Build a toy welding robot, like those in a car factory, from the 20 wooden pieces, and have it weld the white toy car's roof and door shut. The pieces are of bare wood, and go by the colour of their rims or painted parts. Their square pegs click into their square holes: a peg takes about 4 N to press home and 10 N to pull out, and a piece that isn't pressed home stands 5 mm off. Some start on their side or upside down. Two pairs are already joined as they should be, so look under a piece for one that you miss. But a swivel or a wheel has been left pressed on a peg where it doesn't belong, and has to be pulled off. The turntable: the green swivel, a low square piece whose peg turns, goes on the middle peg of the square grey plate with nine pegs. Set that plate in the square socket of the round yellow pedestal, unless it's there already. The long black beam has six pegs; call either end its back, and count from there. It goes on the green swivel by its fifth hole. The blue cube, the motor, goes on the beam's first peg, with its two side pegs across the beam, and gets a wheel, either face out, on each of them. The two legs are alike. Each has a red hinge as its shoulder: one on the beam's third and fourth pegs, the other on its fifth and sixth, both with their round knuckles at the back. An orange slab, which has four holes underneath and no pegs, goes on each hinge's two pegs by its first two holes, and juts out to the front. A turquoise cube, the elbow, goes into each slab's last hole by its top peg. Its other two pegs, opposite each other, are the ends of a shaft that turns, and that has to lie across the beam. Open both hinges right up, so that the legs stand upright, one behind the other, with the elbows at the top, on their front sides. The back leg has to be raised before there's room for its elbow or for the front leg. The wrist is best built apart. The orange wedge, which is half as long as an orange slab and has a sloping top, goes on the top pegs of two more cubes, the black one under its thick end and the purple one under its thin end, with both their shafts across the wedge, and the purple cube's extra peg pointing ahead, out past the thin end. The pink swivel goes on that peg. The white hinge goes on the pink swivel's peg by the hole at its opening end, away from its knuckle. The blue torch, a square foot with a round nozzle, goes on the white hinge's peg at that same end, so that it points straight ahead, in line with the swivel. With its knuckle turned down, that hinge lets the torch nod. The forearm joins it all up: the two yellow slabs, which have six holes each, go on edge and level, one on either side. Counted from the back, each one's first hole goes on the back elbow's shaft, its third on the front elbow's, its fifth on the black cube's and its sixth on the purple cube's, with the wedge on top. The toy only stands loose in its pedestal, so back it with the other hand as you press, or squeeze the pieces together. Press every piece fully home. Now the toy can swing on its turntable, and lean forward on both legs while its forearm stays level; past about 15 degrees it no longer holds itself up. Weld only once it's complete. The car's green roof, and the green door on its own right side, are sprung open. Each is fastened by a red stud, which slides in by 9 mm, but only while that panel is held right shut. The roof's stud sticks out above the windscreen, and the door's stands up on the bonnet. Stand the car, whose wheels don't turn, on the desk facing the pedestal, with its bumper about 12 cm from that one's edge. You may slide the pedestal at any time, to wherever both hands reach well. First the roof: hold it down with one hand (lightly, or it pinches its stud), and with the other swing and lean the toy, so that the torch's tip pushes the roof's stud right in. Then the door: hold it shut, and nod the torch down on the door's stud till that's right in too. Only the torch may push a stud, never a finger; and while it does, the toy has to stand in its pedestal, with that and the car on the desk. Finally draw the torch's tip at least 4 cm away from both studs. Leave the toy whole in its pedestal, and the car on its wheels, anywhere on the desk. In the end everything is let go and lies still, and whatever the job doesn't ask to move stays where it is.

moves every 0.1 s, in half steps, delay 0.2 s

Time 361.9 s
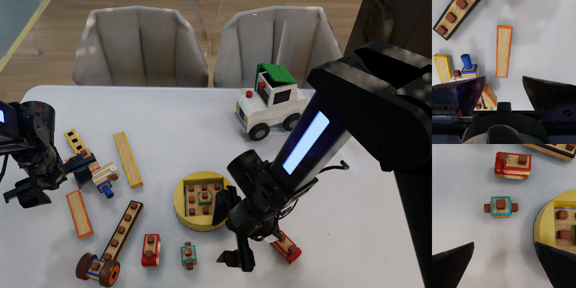C549 R499662325451587496489499599077 L417654349490598515415500447058

R554476505 L504530499489506492500
R569470513 L506538497485506490500
R542480506 L505526495489504492500
R542482504 L505526495491504493500
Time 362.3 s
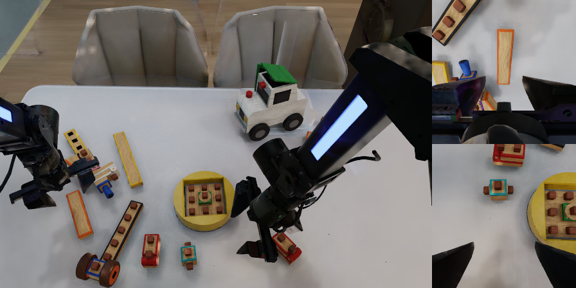C549 R509657328451587496490499599077 L417659349494599509414500449058

R554478507 L504530497489504492500
R569472513 L505538495487504490500
R542482504 L505526493491504493500
R542482504498494500500 L503522494495502495500
